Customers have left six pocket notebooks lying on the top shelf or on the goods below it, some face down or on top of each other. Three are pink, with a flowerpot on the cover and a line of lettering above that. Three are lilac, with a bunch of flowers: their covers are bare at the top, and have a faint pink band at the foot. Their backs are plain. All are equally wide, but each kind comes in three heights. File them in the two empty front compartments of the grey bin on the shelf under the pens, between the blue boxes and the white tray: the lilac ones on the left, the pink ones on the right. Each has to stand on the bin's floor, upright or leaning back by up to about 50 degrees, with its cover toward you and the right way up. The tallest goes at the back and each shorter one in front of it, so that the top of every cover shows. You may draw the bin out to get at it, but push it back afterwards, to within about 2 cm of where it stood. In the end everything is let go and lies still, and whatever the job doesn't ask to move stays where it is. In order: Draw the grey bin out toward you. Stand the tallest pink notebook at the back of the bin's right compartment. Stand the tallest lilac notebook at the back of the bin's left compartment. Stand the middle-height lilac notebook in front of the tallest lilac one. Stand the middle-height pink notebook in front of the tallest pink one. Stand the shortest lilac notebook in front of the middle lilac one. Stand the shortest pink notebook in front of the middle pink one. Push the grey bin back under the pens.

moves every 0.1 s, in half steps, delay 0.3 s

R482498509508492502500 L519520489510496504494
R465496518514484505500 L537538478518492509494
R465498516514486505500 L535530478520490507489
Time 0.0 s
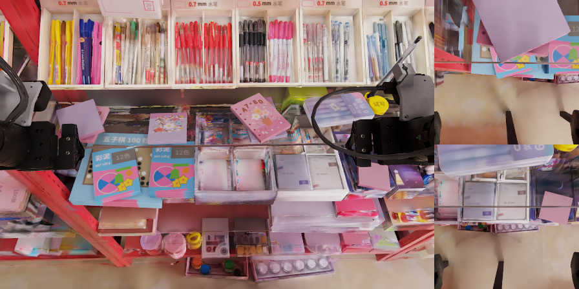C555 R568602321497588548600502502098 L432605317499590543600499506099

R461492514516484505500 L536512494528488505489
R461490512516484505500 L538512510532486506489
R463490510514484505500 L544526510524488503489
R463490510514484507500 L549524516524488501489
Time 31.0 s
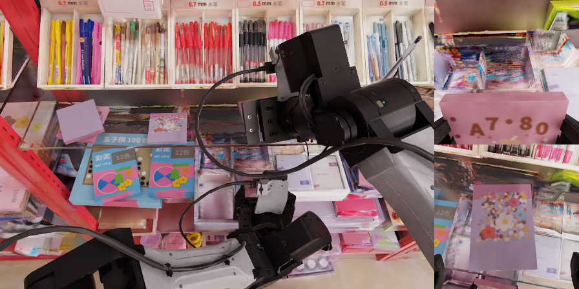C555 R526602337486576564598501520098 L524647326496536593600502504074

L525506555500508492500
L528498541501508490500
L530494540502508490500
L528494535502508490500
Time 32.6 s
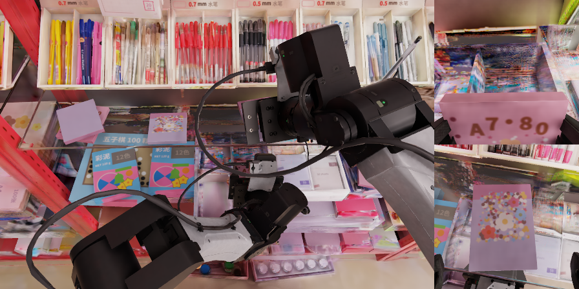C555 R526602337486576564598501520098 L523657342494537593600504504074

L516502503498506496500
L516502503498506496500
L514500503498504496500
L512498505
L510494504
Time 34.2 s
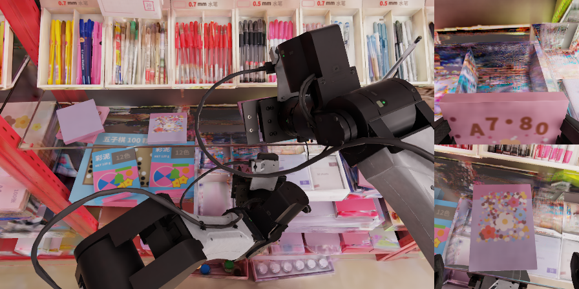C555 R526602337486576564598501520098 L525657343497538593600502502079

hold
hold
R496516508 L497490476
R491532518502500502500 L496480452
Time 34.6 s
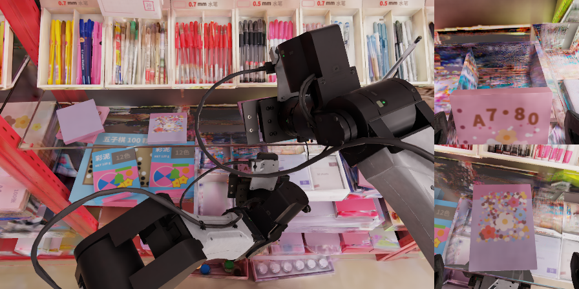C555 R526602337486576564598501520098 L525657343497538593600502502089

R489542521 L497474434
R489540519 L498468426
R489524519 L495470434
R489516519504500504500 L487480445
R491516516 L482490459500494504500
R491522514 L481496473500496504500
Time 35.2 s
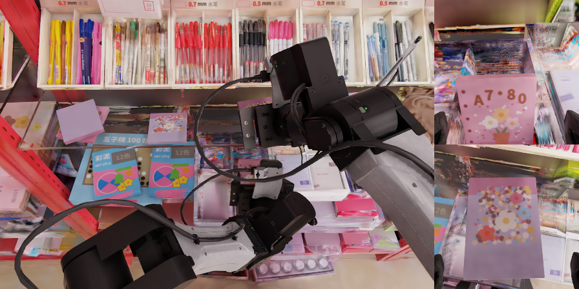C555 R526608339486576563598501520098 L527653334500537593600500500089

R493528512 L483498481
R493528512 L483496485
R494522510 L487492485
R494520510 L487492487
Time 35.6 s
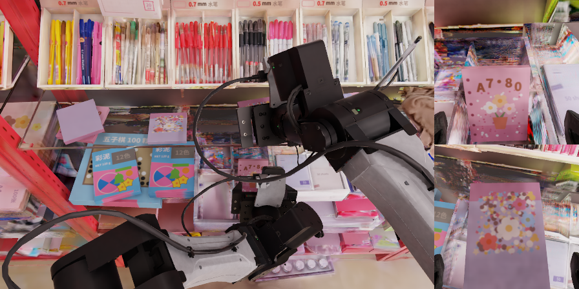C555 R525610341486575564598502520098 L526653331499538592600501501089

R496522508 L489492487
R498526508 L491492490
R498522506 L496496492
R496512506 L496500496
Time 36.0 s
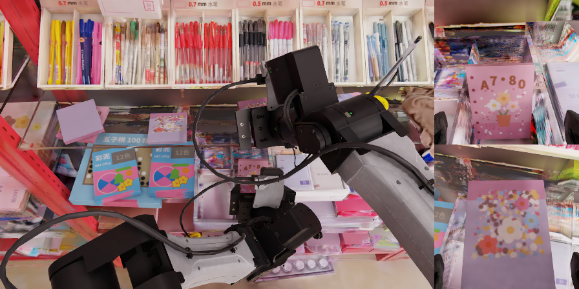C555 R524612341486575564598502520098 L525653330498538592600501502089

R496508506 L498504498
R496506504
R498506504
R498508502
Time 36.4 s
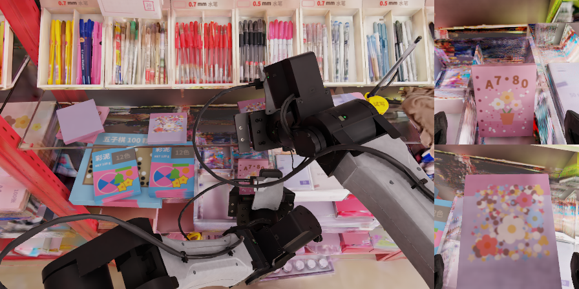C555 R524614342486576564598502520098 L524652329497537593600502502089

R498506502
R498504500
hold
hold
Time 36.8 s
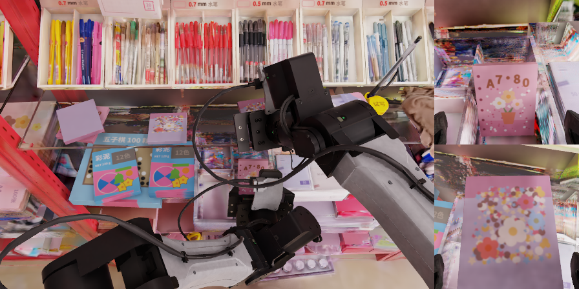C555 R524615342485575564598502520098 L524652329497537593600502502089

hold
hold
R500500500500500500494
R500498500500500500494
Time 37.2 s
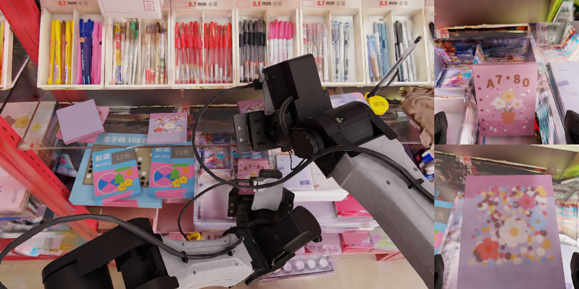C555 R524615342485575564598502521098 L524652329497537593600502502089

R500498500500500500489
R500500500500500500489
R500500500500500500489
R500500500500500500489
R500500500500500500489
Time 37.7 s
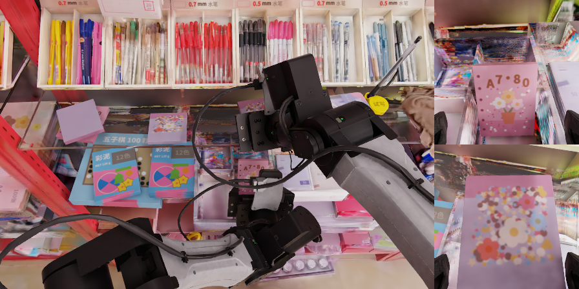C555 R524615342485575564598502521084 L524652329497537593600502502089

R502500498500500500489
R500500498500500500489
R500500498500500500494
R500500498500500500494
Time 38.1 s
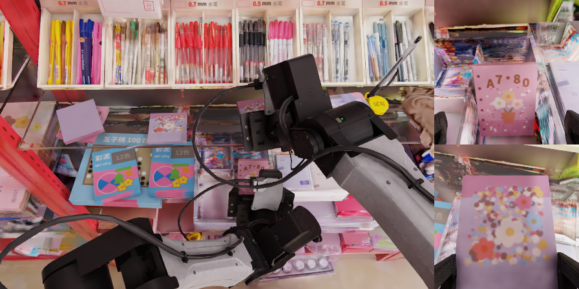C555 R524615342486575564598502520074 L524652329497537593600502502089

R499472486498500500494 L479478481486502493509
R497446472496498502504 L456458460471506485509
R494422466496490508500 L437438441459510476505
R484408467499480516500 L431430434453510472500
